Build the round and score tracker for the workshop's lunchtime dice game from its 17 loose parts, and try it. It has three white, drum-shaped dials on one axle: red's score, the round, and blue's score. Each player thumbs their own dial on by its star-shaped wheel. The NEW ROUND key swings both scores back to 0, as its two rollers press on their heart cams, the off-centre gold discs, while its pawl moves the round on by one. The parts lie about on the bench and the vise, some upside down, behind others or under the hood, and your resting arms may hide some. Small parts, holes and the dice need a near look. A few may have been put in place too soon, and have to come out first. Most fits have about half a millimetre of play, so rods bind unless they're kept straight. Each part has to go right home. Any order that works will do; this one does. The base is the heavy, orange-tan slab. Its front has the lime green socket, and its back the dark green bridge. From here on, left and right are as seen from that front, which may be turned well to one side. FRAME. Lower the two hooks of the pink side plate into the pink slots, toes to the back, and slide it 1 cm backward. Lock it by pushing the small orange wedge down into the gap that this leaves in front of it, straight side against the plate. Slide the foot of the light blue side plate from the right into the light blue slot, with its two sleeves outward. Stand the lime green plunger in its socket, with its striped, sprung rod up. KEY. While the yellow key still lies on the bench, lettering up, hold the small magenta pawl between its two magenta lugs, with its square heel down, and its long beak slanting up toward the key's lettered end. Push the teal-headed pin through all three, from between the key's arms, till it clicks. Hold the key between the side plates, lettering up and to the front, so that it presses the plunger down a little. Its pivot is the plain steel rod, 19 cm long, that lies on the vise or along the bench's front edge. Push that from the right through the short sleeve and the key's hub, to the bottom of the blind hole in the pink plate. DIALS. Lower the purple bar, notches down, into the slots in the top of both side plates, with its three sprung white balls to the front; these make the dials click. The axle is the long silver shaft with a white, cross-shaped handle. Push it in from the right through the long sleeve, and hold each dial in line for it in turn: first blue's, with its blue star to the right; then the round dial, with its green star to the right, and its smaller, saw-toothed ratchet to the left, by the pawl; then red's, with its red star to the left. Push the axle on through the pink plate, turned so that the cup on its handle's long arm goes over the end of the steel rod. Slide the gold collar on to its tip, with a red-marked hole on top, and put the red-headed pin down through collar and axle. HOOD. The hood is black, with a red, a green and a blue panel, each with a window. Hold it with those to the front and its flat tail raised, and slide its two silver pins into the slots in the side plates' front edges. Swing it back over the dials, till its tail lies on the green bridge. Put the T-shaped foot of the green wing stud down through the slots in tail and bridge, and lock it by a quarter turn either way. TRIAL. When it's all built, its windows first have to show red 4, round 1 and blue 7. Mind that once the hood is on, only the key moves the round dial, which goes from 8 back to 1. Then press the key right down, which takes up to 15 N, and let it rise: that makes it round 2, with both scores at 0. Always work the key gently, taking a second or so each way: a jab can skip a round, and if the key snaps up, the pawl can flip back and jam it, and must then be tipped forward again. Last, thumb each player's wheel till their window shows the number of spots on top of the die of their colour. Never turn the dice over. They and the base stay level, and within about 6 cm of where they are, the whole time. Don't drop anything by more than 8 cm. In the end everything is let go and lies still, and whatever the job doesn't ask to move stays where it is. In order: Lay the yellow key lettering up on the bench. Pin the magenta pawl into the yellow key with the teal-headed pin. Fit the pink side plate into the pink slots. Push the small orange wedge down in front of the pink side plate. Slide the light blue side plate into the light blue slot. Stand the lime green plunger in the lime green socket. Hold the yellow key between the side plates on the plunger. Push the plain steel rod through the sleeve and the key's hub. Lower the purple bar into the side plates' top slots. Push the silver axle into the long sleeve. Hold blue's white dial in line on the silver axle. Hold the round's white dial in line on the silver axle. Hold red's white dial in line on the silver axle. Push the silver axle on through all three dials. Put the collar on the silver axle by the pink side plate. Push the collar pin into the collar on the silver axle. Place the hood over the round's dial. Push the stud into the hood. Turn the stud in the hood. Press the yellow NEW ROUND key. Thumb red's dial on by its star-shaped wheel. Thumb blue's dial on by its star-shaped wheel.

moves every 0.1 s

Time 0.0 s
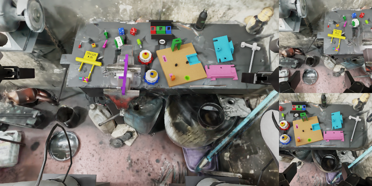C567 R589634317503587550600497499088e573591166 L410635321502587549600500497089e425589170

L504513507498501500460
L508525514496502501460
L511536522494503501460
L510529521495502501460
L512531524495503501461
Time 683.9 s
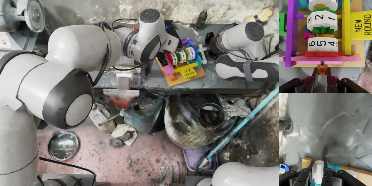C567 R586714400487590543529544415021e615594279 L530715379524597509533501406021e451595289

R499501501
R499501501
R499501501 L498502500
R499501502 L497503500499501500490
R499501502 L497503500
R499501502 L497503500
R499501502 L497503500
R499501502 L497503500
R499501502 L497503500
R499501502 L498503500
R499502502 L498502500
R499502502 L499502500
R499502502 L499502500
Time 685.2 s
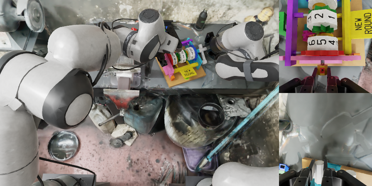C567 R586714400488590542530544415021e615594279 L529715379524597509532501405021e450595290

R499502502
R499501502
R499501502
R499501502
R499501501
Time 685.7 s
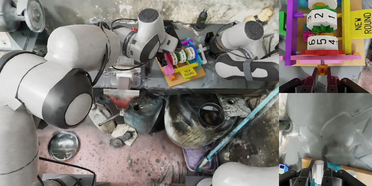C567 R585714400488590542530544415021e615594279 L529715379524597508532500405021e450595290

R499501501
hold
L501502501
L503502502
L504502502
L506502503
L507502504
L509502504
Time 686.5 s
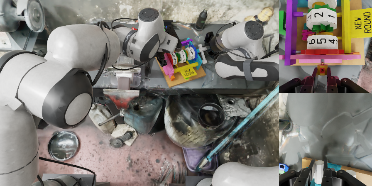C567 R585714400488590542530544415021e615594279 L529715379524597507532499405021e450595290

L510502505
L511502505
L512502505
L512502505
L512502505
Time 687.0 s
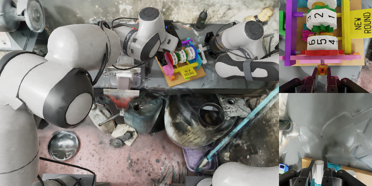C567 R585714400488590542530544415021e615595279 L529715379524597507532499405021e450596290

L511502505
L511502505
L509502504
L500500500500500500490
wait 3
L503501501504500501490
L505501503508500502490
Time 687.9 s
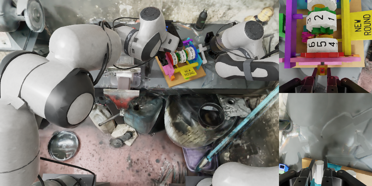C567 R586714400488590542530544415021e615595279 L531715379524597507532499405021e451596290

L507502504511499503490
L500500500500500500490
L500500500500500500490
L496500500
L498500500
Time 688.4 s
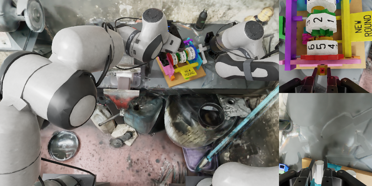C567 R586714400487590542531544415020e616595279 L532715380523597509531502405021e452596290

L498500500
hold
L499499500498500499490
L500499500496500499490
L501499501494500498490
L502499501499500499490
L503499502505501501490
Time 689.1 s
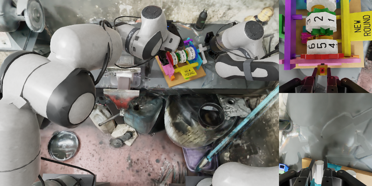C567 R586714400487590542531544415020e616595279 L531715380523597505531498405021e451597291

L503499502504500501490
L503499502502500500490
L502499502
L502499502
L502499502
L502499502
L502499502
L502499502
L502499502
L502499502
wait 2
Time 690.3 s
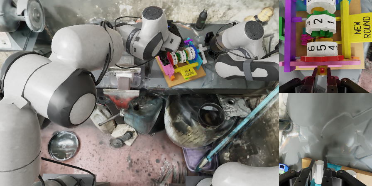C567 R586714400487590542531544415020e616595279 L532715380523597506531499405021e452597291

hold
hold
hold
hold
hold
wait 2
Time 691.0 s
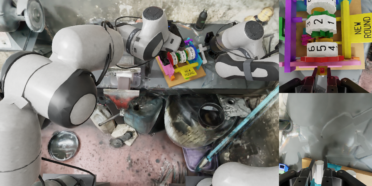C567 R586714400487590542531544415020e616595279 L532715380523597507531499405021e452597291

hold
hold
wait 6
R499501500500500500518 L498499500500500500516
R499501500500500500518 L498499500500500500516
R499501500500500500518 L498499500500500500516
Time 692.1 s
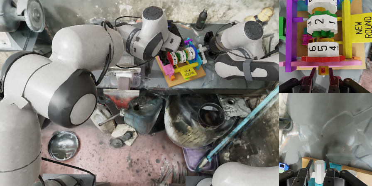C567 R585714400487590542531544415033e616595279 L532715381523597507531500405033e452597291

R502500500500501500510 L500499499500500500508
R502499500 L502499497
R502499500 L503499496
R502499499 L503500496
R502499499 L503500496
R502499499 L502500496
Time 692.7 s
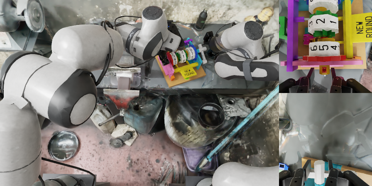C567 R585715400487590542530544415038e616595279 L532715381523597508531500405037e452597290

R502499499 L501500497
R502499499 L500500498
R503496499 L499499498
R504494498 L497497498
R505484493 L495486497
R507473488 L492475497
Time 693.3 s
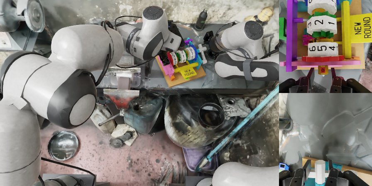C567 R585713401486590542530544415038e616594278 L532713380523597508531500405037e451596290

R508454484 L491456497
R510441478 L489441495
R512453478498499496500 L476447497498496499495
R513472480497499495500 L464459499499491498495
R512490482497499495500 L454475500500488496500
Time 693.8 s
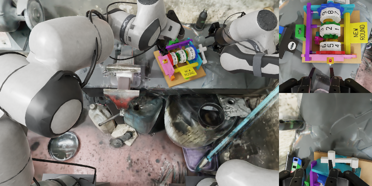C567 R585697399486589544529546416038e616587270 L526696383523596512536503407032e447587284

R509500486497499497500 L463489498499490497500
R509501489498499498500 L463494500500489496500
R510500491 L464494503501488495500
R509498493 L459492506503487495500
R506497495 L467492505502490496500
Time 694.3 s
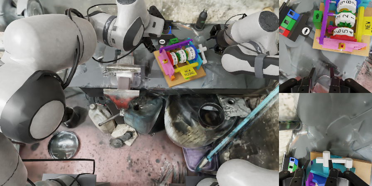C567 R587698396486590542530544416038e616586269 L511693385524595517548504412032e441581280

R502497497 L464492506503490496500
R500498499 L463492507503489495500
L457492509503487495500
L466494507502490496500
L464495507502490496500
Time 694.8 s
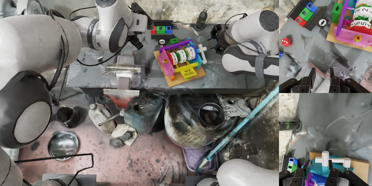C567 R587697395487590542531544416038e616585268 L497691388525594524559505419032e436578276

L463495508503489496500
L458496510504488496500
L467497508503491496500
L465498508503491496500
L464499509503490496500
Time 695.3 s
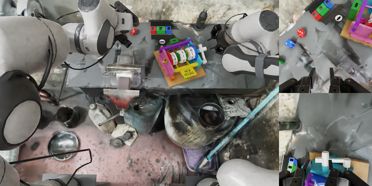C567 R587697395487590542531544416038e616585268 L484691392524592531569506428032e433576274

L458500512504489496500
L467500509503492497500
L465502510503492497500
L463503511503492496500
L458504513504491496500
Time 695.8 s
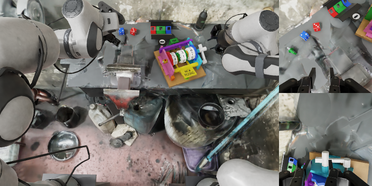C567 R587697395488590542531544416038e616585268 L470693395523590537578505438032e430575274

L454507514504490496500
L453510514504490496500
R499500502 L455512514504490496500
R499500502 L470510512504493497500
R499500502 L472514514504493497500
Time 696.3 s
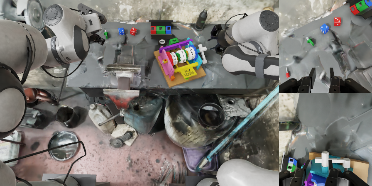C567 R587698395488590542531544415038e616585268 L452695398520588543586505449032e425576275

R499500502 L471517516504492497500
R499500502 L465520518504491496500
L472518516503493497500
L470520517504493497500
L470522518504492496500
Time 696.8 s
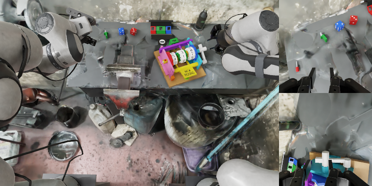C567 R587698396487590542531544416038e616585268 L440701401517586549591505459032e421578279

L466525519505491496500
L473522517503493497500
L472525518503492497500
L472527520504491496500
L471528522505491496500
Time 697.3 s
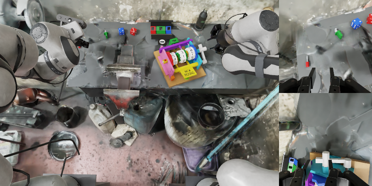C567 R587698396487590542531544416038e616585268 L429708403514583553595503470032e415583284

L475526521504493496500
L477526520504493497500
L481523520504494497500
L484521519503495497500
L486520517503495497500
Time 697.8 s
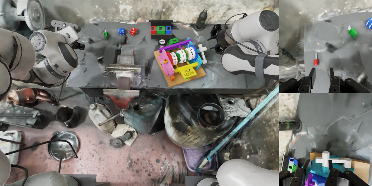C567 R587698396487590542531544416038e616585268 L421716406511581557598502478032e408589289

L487517516503496498500
L489515515502496498500
L490513514502497499500
L491512514502497499500
L490512514502497499500
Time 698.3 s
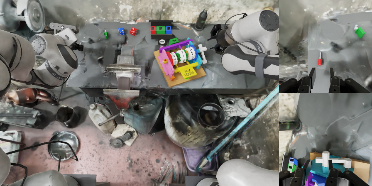C567 R587698396487590542531544416038e616585268 L418719407510581558598501482032e406593292

L490513513502497498500
L491511512502498498500
L493509512
L494507511
L496506511
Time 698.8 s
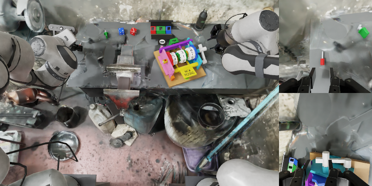C567 R587698396487590542531544416038e616585268 L417721408510580559599500483032e404595293

L496505511
L496505511
L496505509
L497505506
L499503503
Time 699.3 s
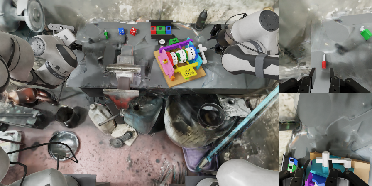C567 R587698396487590542531544416038e616585268 L416722410510579560599500483032e402597294

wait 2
L500498499
L500498499
L500498498
L500499498
L500499498
L500499498
L500499498
L500499498
L500499498
L500499498
L500499498
L500499498
L500499498
L500499498
L500499498
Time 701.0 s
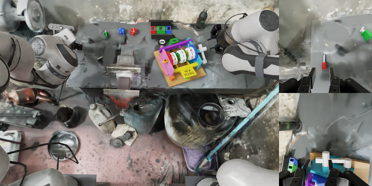C567 R587698396487590542531544416038e616585268 L416722411510579560599500483032e402598294

hold
hold
hold
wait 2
L500506504
L501512508
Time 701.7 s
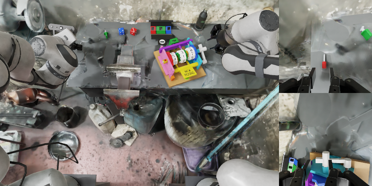C567 R587698396487590542531544416038e616585268 L416722410510579560599500483032e402597294

L502516512
L503518516
L503519518
L503519518
L502518517
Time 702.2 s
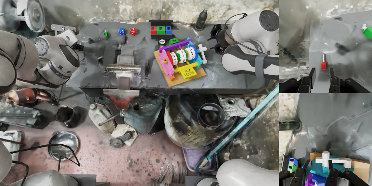C567 R587698396487590542531544416038e616585268 L416726412509580560599501483032e404600296

L502517516
L502516515
L502516515
L502515515
L501513513
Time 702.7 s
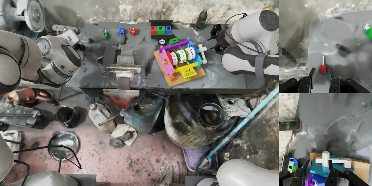C567 R587698396487590542531544416038e616585268 L417728414509580560599501483032e404603298

L501512511
L501510510
L501510509
L501509509
L501509508
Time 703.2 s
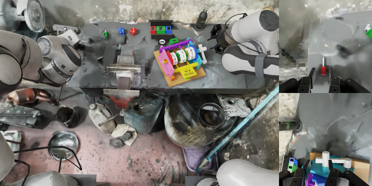C567 R587698396487590542531544416038e616585268 L417729415509579560599501483032e405604299

L501509507
L501507505
L501504503
L501500502
L501498500
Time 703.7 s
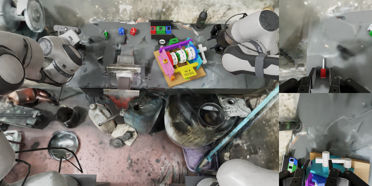C567 R587698396487590542531544416038e616585268 L417732417510579560599500484032e404607301

L500497499
L500498499
L500498498
L500498498
L500498498
L500498498
L500498498
L500498498
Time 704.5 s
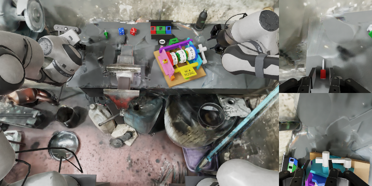C567 R587698396487590542531544416038e616585268 L417731417510579560599500484032e404607301

L500498498
L500499498
L500499498
L500499497
L500499497
L500499498
L500500498
L500500499500499500469
L500500500500499500469
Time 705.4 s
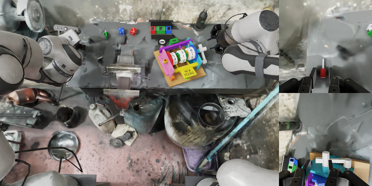C567 R587698396487590542531544416038e616585268 L417731417510579560599500483024e404606300

L500500500500499500472
L500500501500499500482
L500500501500499500490
L500500501500499500491
L500500501500499500491
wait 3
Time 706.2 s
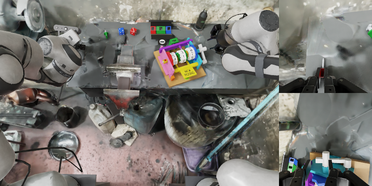C567 R587698396487590542531544416038e616585268 L417731416510579560599500484010e404606300

hold
L499496501
L499492501
L499474501
L500457500
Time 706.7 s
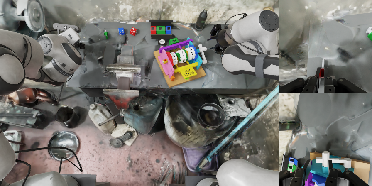C567 R587698396487590542531544416038e616585268 L417728418509579561599501484010e406604299

L500463498
L501474495
L501489492
L500501491
L500506493
